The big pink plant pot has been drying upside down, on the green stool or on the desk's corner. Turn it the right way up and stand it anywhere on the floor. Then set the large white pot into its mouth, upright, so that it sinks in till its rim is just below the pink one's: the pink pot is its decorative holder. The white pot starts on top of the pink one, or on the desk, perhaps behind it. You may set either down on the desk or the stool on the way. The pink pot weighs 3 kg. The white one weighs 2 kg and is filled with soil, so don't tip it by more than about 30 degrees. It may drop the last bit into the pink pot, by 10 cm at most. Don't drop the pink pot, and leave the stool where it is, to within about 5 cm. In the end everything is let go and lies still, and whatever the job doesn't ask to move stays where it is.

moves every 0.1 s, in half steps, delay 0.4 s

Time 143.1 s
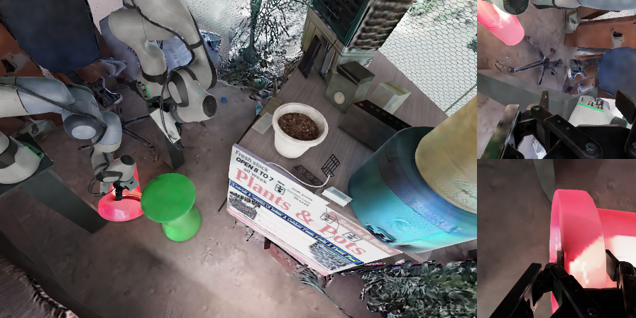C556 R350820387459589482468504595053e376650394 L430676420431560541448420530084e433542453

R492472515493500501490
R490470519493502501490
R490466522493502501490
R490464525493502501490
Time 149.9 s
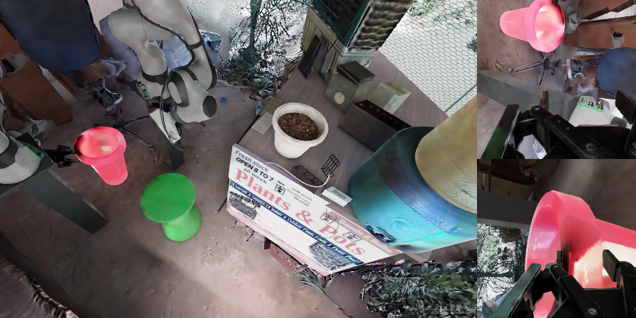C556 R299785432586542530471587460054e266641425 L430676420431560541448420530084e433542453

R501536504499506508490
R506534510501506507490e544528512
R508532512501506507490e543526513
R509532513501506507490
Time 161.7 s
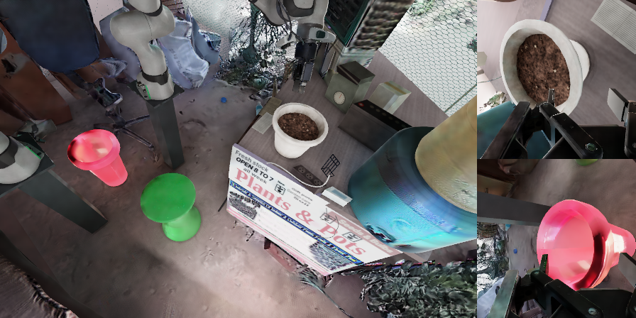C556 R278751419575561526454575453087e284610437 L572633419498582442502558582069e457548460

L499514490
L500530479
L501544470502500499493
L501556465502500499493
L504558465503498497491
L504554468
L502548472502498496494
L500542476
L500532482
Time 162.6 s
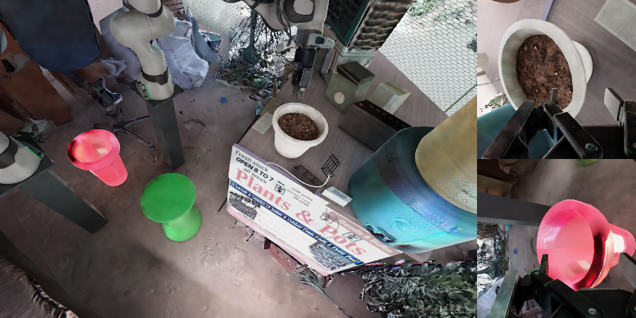C556 R278751419575561526454575453087e284610437 L572637415497581442502558581062e459550458

L498528486502498499495
L497524487502498499495
L498522488502498496495
L500522487502498496494
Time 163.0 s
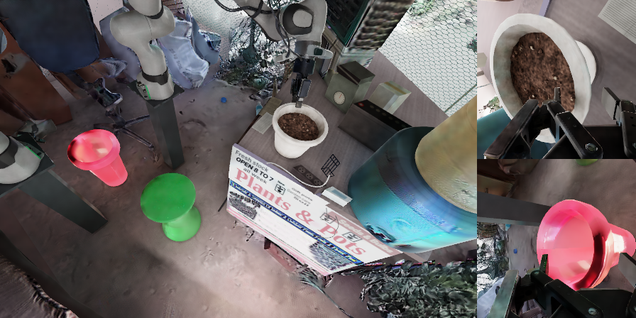C556 R278751419575561526454575453087e284610437 L572644411497581442502558581055e460552455

L500522487502498496494
L497524487502498499494
L497520490502498499495
L499516493503498497495
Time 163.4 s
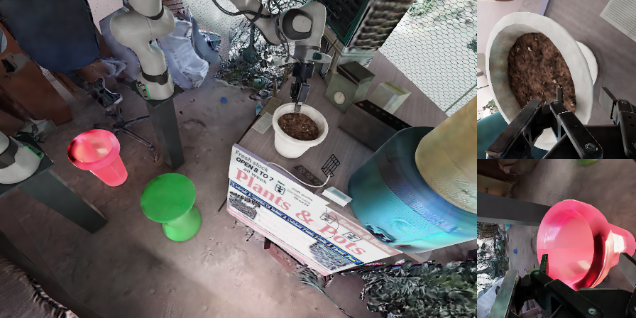C556 R278751419575561526454575453087e284610437 L572646409497581442502558581050e461553454

L499512496502498496492
L499508496
L499506496502498496460
L497508497502498499463
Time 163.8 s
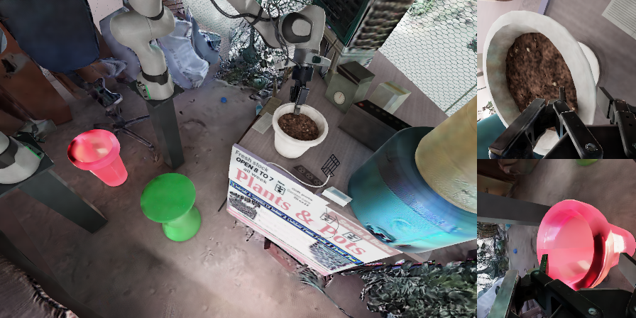C556 R278751419575561526455575452087e284610437 L572649408497581442502558581042e462554453

L495508497502498499465
L494508500502498499476
L494508500502498499476
L496506498503498500476
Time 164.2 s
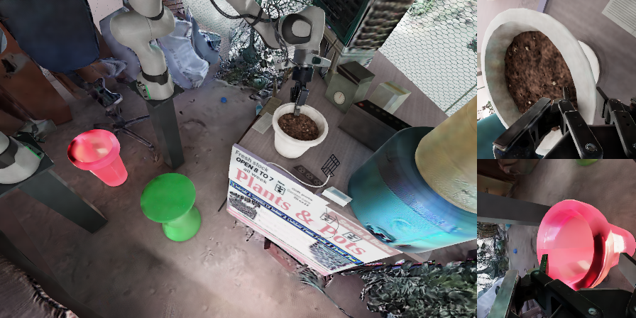C556 R278751419575561526455575452087e284610437 L573649407498581442502558581029e462554453

L496506498
L496506498
L496506498
L496506498
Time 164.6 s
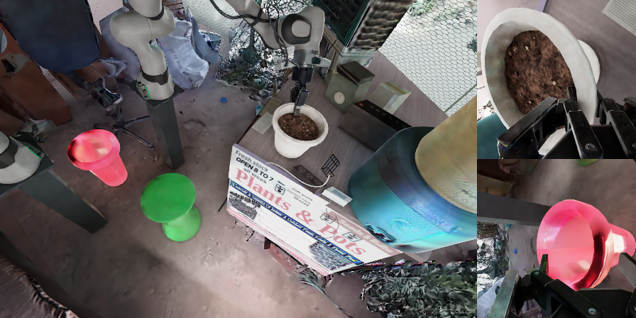C556 R278751419575561526455575452087e284610437 L573649407498581442503558581024e462554453

L496506498
L496506498
L496506498
L496506498
L496506498
L496506498
L496506498
L496506498
L496506498
L496506498
L496506498
L496506498
L496506498
L495498491511498501490
L494488481518498500490
L495480473527498501490
L494474465534498500490
L496472461537500500490
L498472460538500502490
L498474460537500503490
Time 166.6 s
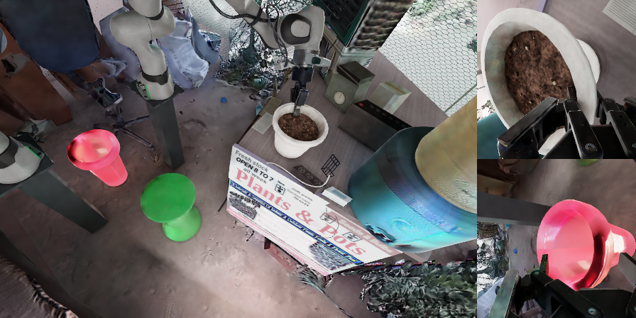C556 R278751419575561526455575452087e284610437 L573648407499583444503556583024e461554453

L499476462537500503490
L500478463532500504490
L500480466531500505490
L500478476524500506490
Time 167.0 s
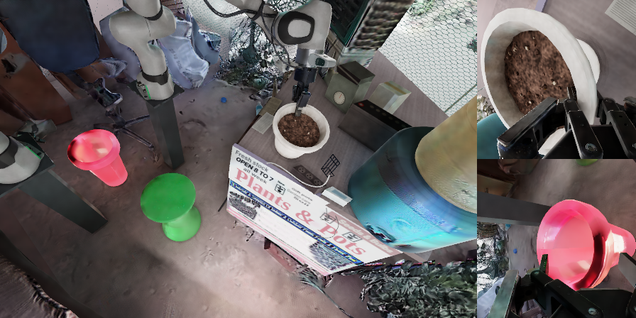C556 R278751419575561526455575452087e284610437 L572644402501590457503543590024e457553450

L501476483517500504490
L501476492511500504490
L499474496508498503490
L500472497507498505490
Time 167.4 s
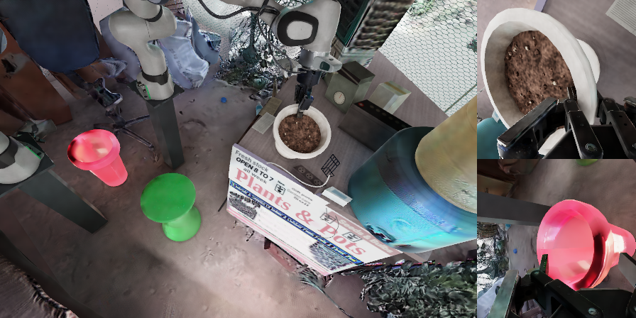C556 R278751419575561526455575452087e284610437 L572641397501595469503531595024e456555446

L499470498507498505490
L499468498507498505490
L499464498505498503490
L499462498505498503490
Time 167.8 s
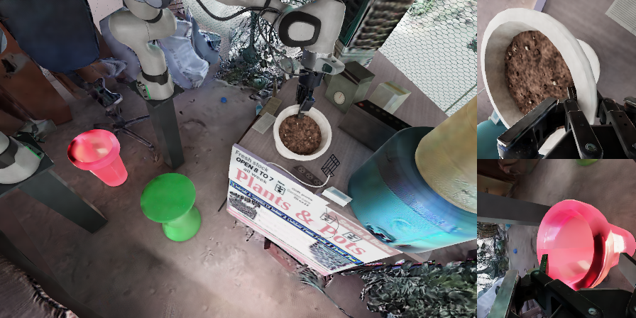C556 R278751419575561526455575452087e284610437 L572640396501596472504528596024e457556444

L497460500505498503490
L497456500505498503490
L497454500
L498450501
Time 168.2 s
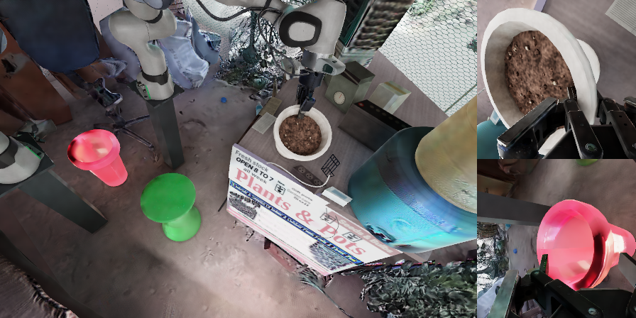C556 R278751419575561526455575452087e284610437 L572640396500596473504527596024e457556444

L498448501
L498444501
L497440503
L498436504
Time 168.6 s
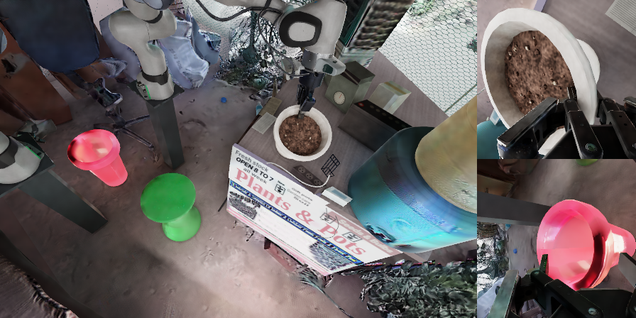C556 R278751419575561526455575452087e284610438 L572640395501596474503526596024e457557444

L498430504
L498424504
L498420504
L500420506
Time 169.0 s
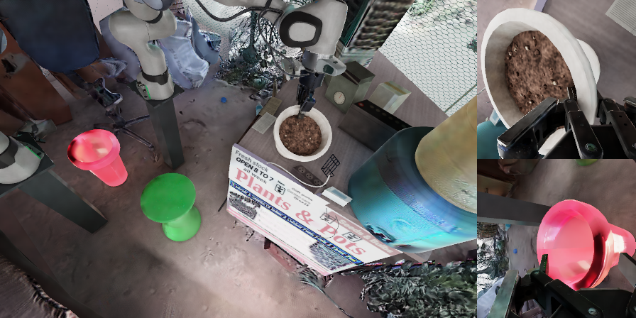C556 R278751419575561526455575452087e284610438 L572639395500597474503526597024e457557443

L501420507
L502422506
L502422506
L505422506
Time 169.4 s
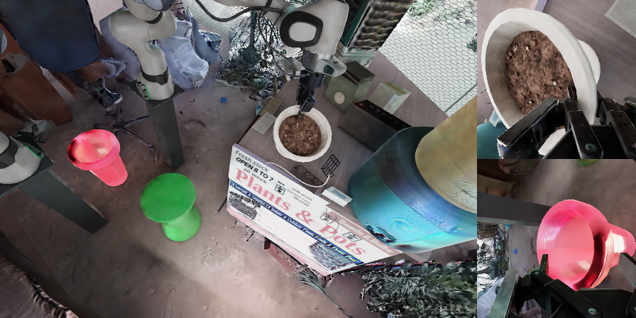C556 R278751419575561526455575452087e284610438 L572639395499597475503525597024e457557443

L505422506
L507424502
L506434498
L500500500500500500490
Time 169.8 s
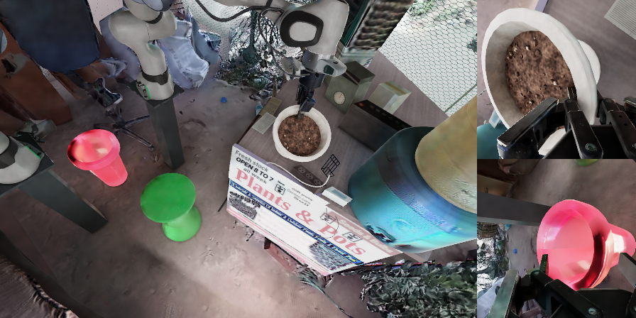C556 R278751419575561526454575452087e284610438 L571639395499597476503524597024e457557443

hold
L500512500
L499510498
L499510498
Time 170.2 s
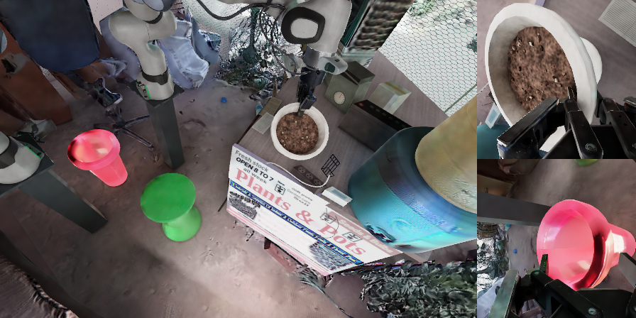C556 R278751419575561526454575452087e284610438 L571637397498598478503522598024e457557443

L499510498
L499510498
L499510498
L500510500
L499510498
L500510500
L500510500
L500510500
L499510498
L499508498
L499508498
L499508498
L497508497
L497508497
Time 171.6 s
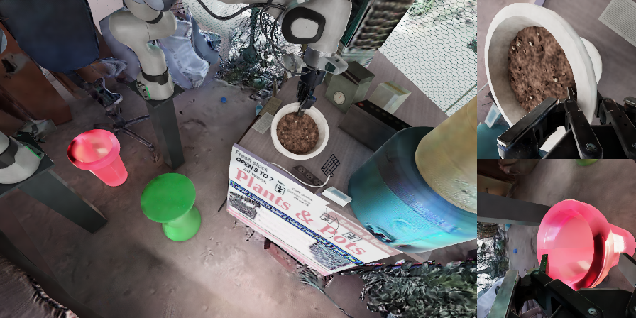C556 R278751419575561526454575452087e284610438 L571637397498598478502522597024e458557444

L496508498
L496508498
L496508498
L496508498
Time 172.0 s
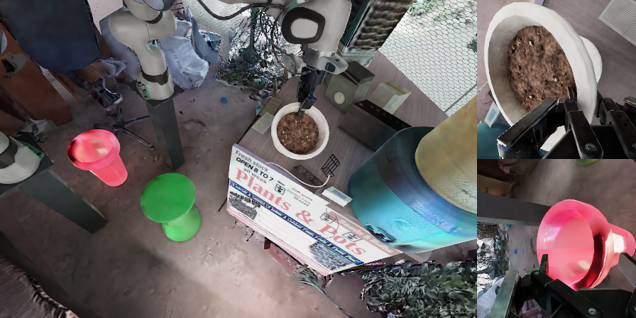C556 R278751419575561526454575452087e284610438 L572638397498597478502522597024e458557444

L495508497
L495508497
L495508497
L495508497
L495508497
L495508497
L495500497
L495492497
L495486497
L495480497
L495478497
L495474497
L495472497
L495468497
L495466497
L495462497
L495458497
L496456498
L496452498
L496450498
L496446498
L496442498
L496438498
L496432498
L497426500
L496420501
L496420501
L498420501
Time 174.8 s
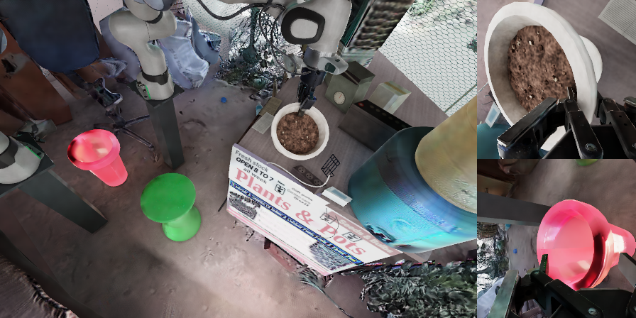C556 R278751419575561526454575452087e284610438 L572637397499598478503522598024e458557444

L500420500
L501420502
L501420502
L503420503
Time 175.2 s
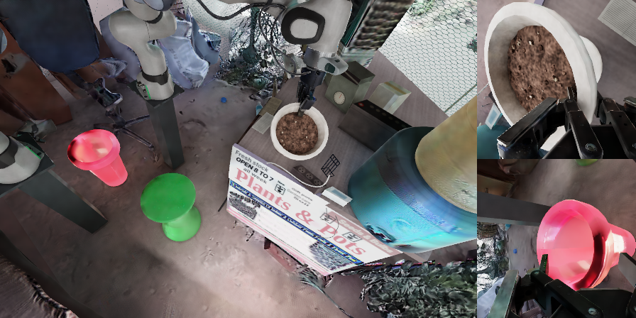C556 R278751419575561526454575452087e284610438 L571637397498598479504521598024e458557444

L504424502
L506432500
L500452500
L494478500
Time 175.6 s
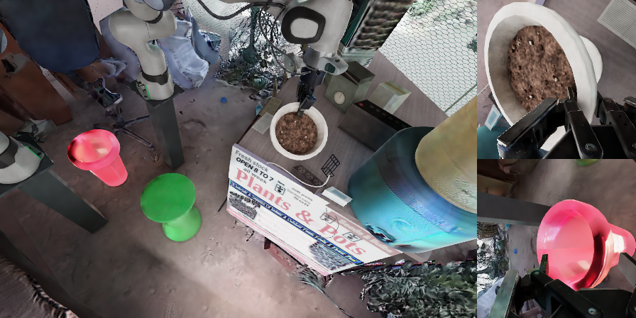C556 R278751419575561526454575452087e284610438 L571636397497598480503520598024e458557444

L492502497
L493516495
L496520495
L499518496
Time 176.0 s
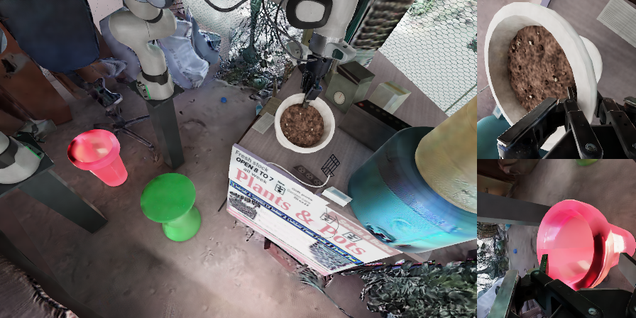C556 R278751419575561526454575452087e284610438 L572627397498598478502522598024e458556445

L500512494
L503506495
L506500495
L506496498
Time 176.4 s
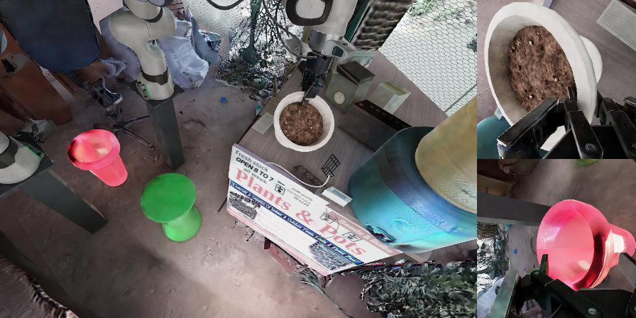C556 R278751419575561526455575452087e284610438 L571626397497597478502522597024e457555446

L504496499
L501496502
hold
hold
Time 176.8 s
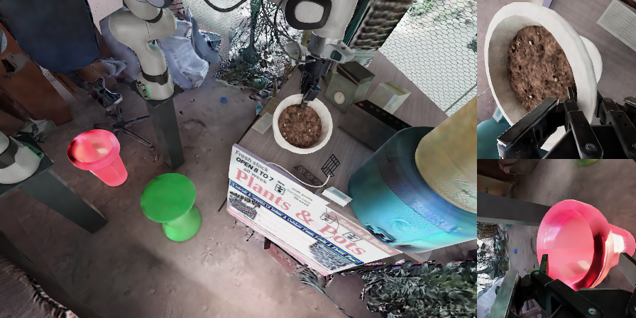C556 R278751419575561526455575452087e284610438 L571628397497598479503521598024e457556445

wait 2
L475498495498506501490
L451496486497510500490
L422496480497518500490
L399494473497522500490
L400494478498522501490
L394494480497524503490
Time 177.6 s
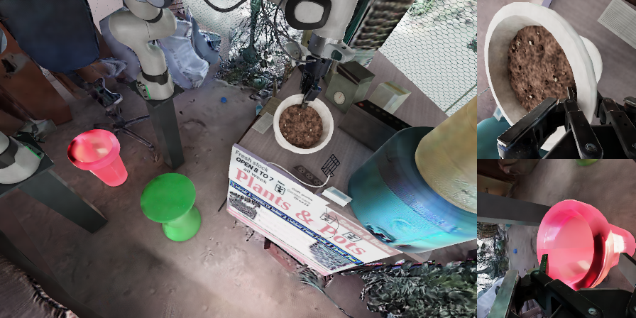C556 R278751419575561526455575452087e284610438 L571628396498598478503522598024e457555445

L396494483496526501490
L409494488497524500490
L406492485496524498490
L402490484496524498490
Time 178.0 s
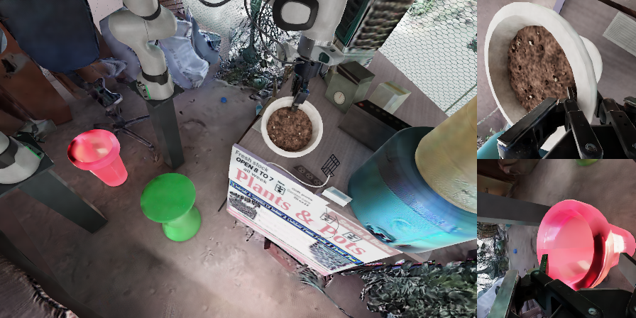C556 R278751419575561526455575452087e284610438 L560628391496598478510522597024e450550448

L408488481496524498490
L402486478494524500490
L398484476494526500490
L407482477496524498490
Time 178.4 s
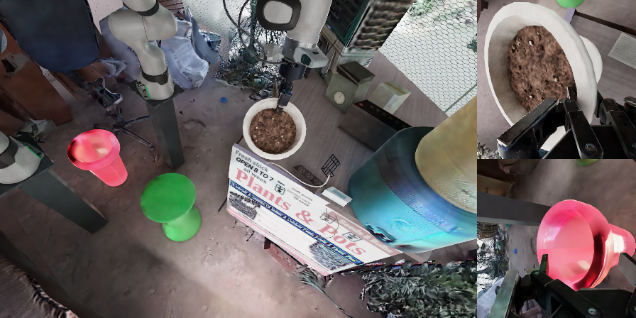C556 R278751419575561526455575452087e284610438 L547628388493597478520523595024e444545453

L404480474496524498490
L401478474493524498490
L410478474493522498490
L404480474493522498490
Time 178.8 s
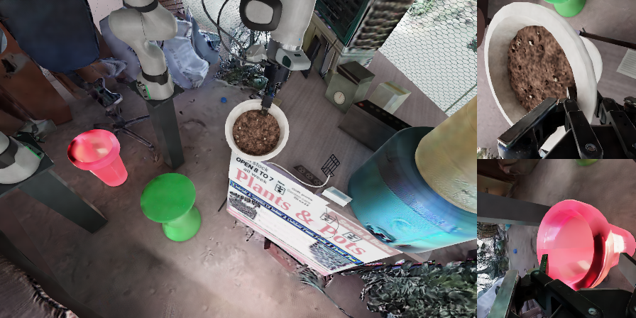C556 R278751419575561526455575452087e284610438 L534629385491597479529523593024e439541459

L401480474494522500490
L408482476496520498490
L404484477496520498490
L401486477496520498490
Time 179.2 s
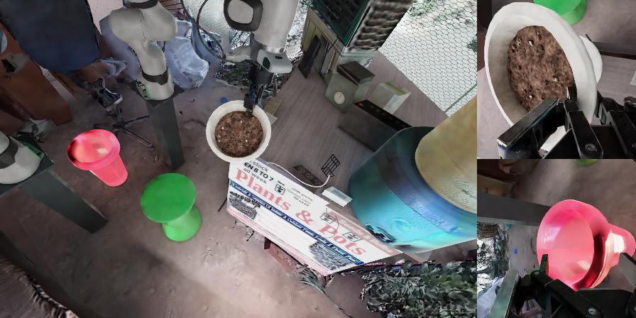C556 R278751419575561526455575452087e284610438 L522629382488597479540524589024e436538466

L409488480495518497490
L406492483494520500490
L405494484494520500490
L412494486496520498490
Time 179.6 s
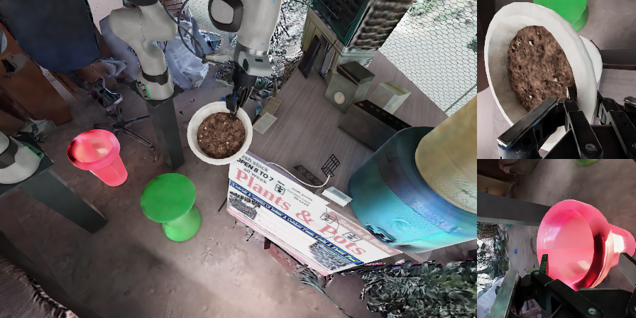C556 R278751419575561526455575452087e284610438 L509630379486597480549525584024e433537472

L409500488495520497490
L406502488495522497490
L411502492495520497490
L410506496496522498490
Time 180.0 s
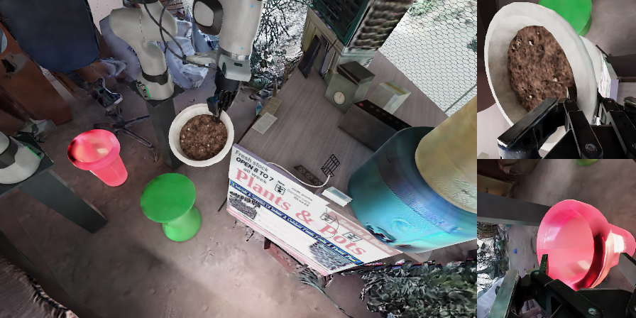C556 R278751419575561526455575452087e284610438 L496632376483597480556526579024e432536477

L408510497496522498490
L418510499495522497490
L416514500495522497490
L416518503495524497490
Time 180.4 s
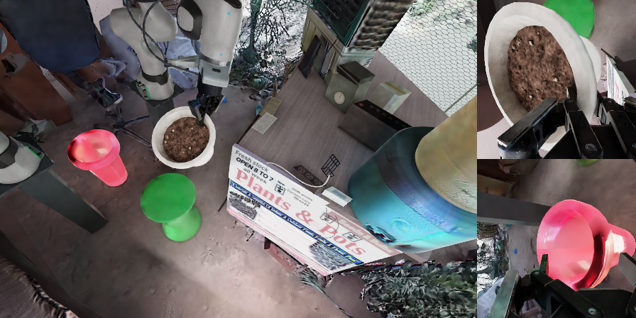C556 R278751419575561526455575452087e284610438 L483635375482597482563526573024e431535481

L423516505495524497490
L421522507493524498490
L420524508494526500490
L427522507494524500490
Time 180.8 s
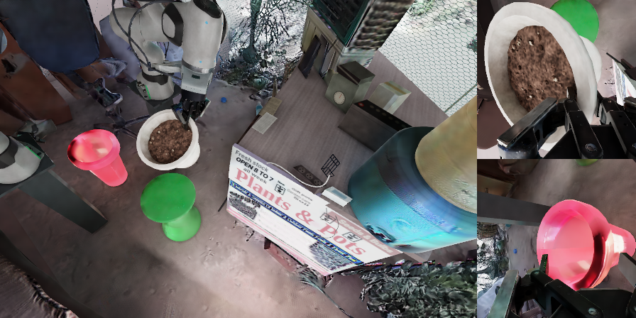C556 R278751419575561526455575452087e284610438 L471641375480597483569526567024e430535484

L424524510494524500490
L418528509493524501490
L426524508493522501490
L418526509493524504490
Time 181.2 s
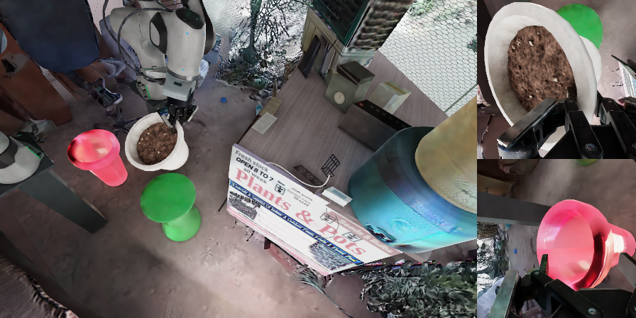C556 R278751419575561526455575452087e284610438 L460647376479597485576526560024e429535485

L416528509493524504490
L421524507493522504490
L420528508494522505490
L417530510494522505490
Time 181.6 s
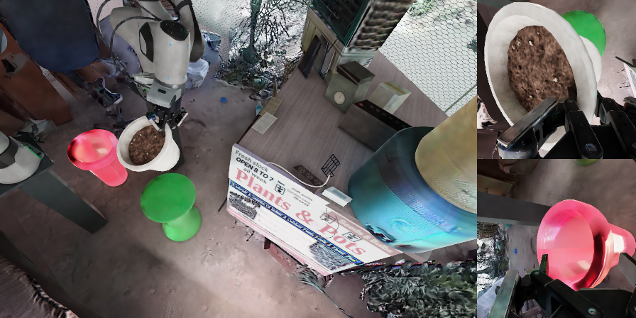C556 R278751419575561526455575452087e284610438 L451655377479597488582524552024e429535484

L426528508495522504490
L424534512495522504490
L422540514497524503490
L431538512497522503490
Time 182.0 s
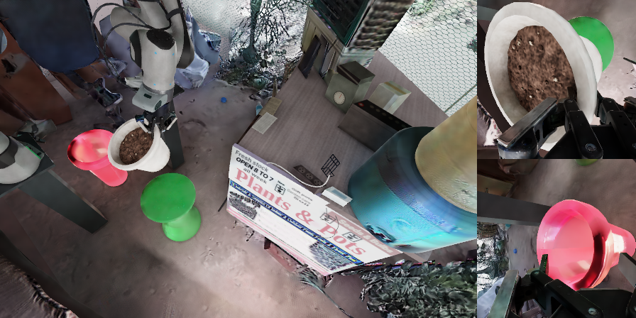C556 R278751419575561526455575452087e284610438 L440661380478597489587525543024e428535484

L428542517497522503490
L426544518497522503490
L432540519497520503490
L429542524498522501490
